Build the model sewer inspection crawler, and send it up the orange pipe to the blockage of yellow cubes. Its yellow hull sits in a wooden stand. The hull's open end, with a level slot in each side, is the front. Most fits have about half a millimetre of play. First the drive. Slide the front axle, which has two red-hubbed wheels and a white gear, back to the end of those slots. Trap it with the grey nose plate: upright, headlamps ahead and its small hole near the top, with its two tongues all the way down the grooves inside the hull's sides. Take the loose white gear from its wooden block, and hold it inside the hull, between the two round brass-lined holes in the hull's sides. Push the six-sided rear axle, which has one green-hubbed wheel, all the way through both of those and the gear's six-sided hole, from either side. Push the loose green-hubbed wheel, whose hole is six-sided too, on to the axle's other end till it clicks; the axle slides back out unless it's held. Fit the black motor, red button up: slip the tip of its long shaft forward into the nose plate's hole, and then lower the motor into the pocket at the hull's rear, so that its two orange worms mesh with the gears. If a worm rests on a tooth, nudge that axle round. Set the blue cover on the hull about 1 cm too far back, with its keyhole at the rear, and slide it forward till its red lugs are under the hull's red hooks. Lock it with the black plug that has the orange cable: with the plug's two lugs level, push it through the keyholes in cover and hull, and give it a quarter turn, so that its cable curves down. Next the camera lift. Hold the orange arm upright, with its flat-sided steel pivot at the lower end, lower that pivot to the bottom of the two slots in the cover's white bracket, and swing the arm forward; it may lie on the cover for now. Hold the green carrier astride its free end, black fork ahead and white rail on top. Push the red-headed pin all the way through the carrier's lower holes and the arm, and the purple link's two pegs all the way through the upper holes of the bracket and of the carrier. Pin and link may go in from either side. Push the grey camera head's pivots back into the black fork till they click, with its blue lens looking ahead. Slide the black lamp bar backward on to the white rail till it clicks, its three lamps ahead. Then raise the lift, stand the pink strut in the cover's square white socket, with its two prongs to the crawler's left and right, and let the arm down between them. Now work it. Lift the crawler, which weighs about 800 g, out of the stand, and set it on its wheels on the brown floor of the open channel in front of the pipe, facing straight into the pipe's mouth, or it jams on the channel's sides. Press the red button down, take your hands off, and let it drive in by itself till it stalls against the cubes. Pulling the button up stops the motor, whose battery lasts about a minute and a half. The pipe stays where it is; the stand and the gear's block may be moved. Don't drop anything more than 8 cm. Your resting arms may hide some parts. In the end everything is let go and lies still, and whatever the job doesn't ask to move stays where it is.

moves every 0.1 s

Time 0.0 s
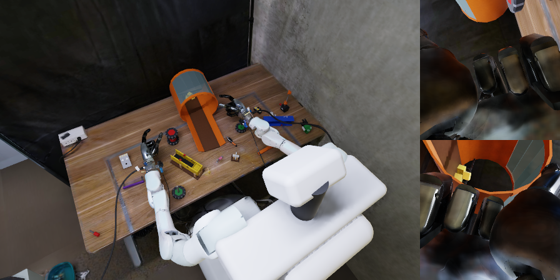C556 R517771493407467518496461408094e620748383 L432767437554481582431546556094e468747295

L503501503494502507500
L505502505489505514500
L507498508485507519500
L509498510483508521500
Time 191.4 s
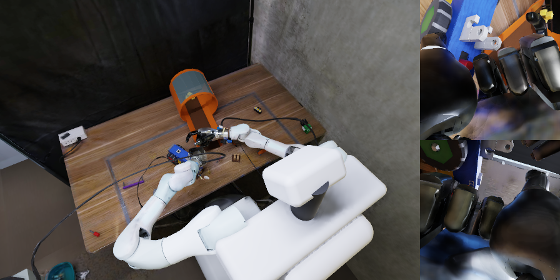C556 R479770423432463436573457447052e606746389 L479784405447576538558500581048e439715286

hold
hold
hold
L500499500500500500518
L500499500500500500518
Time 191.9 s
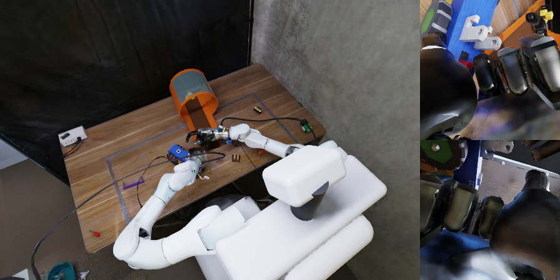C556 R479770423432463436573457447052e606746389 L479784405447576538558500581053e439715286

L500500500500500500516
L500501500
hold
hold
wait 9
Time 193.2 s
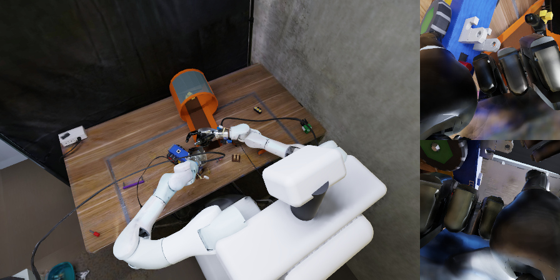C556 R479770423432463436573457447052e606746390 L479784405447576538558500581060e439714286

R506503502509497500486 L504484497
R512506504517495500486 L508468495
R518508509524493500494 L506451497
R521509511527492500500 L504444498
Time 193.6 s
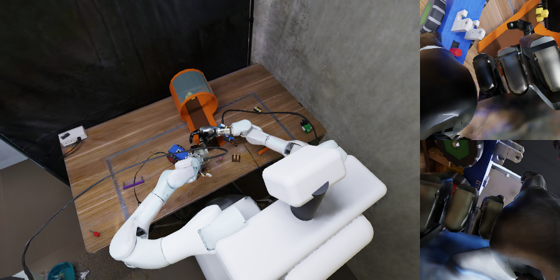C556 R484773423438481424578472444040e605743394 L483772402449578536558500581060e437710287

R522509513529492500500 L500443501
R521508513529492500500 L498446503502500502500
R522509512529492500500 L495453504502500502500e496489506
R522509512530492500500 L495458505503500502500e497492505
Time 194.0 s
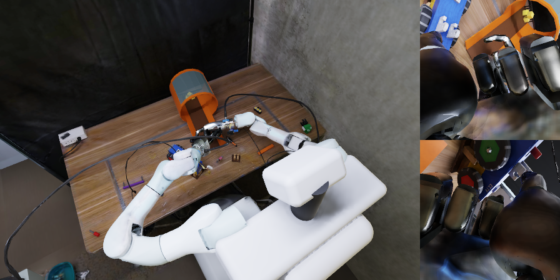C556 R493777427448515416585495447040e603738401 L483754402448577537558500581060e435704288

R522508512530492500500 L497475504
R522507512529492500500 L498489503
R523507512529491500500 L499498501
R523507511529491501500
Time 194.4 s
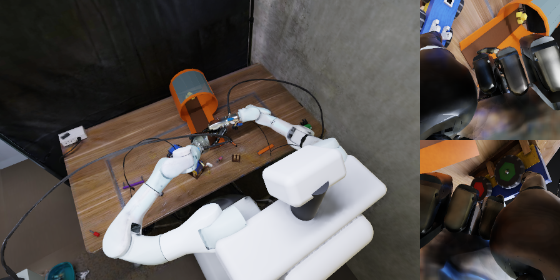C556 R501782431458549424591515460040e607733406 L483749402448576538558499581060e434703289

R522506511529491501500
R523505511529492501500
R523505510529492501500 Le502507501
R524507508529491501500 Le502508501
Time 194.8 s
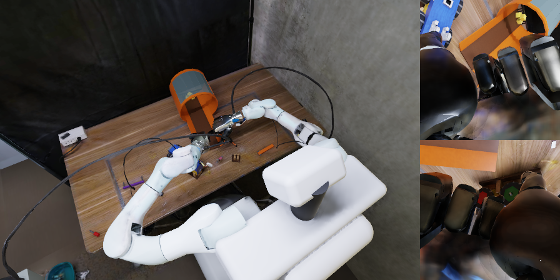C556 R509786435466577446594528481040e616730407 L483749403448576538558499581060e435704289

R524507507529491501500
R524506507529491501500e538493493
R524507507529491501500e540491492
R526511505529491499500
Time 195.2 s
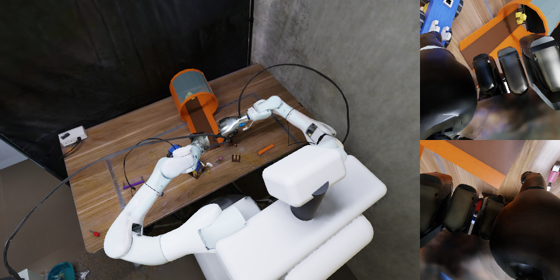C556 R518788440470593478595532506040e629728404 L483749403448576538558499581060e435705289

R526512503528491499500
R525511503528491500500
R525511503529491500500
R525512501529491500500 Le502507501
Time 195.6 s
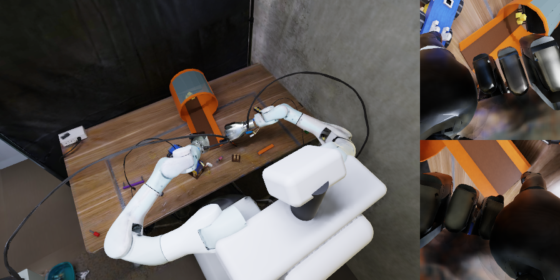C556 R526791444470594515592525530040e643725397 L482749403447576538558499581060e435705289

R526513499528491499500 Le502507501
R526515498527491499500
R524515498524491499500
R522516498521492499500
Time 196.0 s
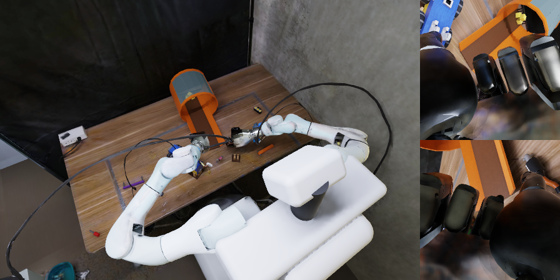C556 R534794447466582546588510547040e654720390 L483749403448576538558499581060e435706289

R514520503516494499500
R507524507512496499500
R503517505506499499500
R501507500
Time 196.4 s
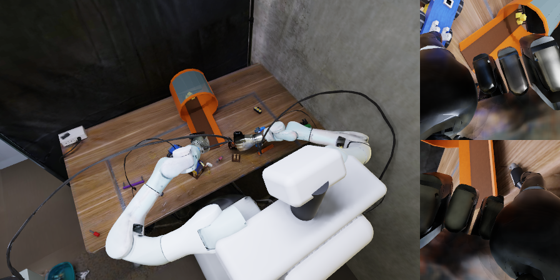C556 R536800449465575556585501552040e655721388 L482749403448576538558499581060e436706289

hold
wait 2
R496506505500500500494
R493512509500499500494
R493513509
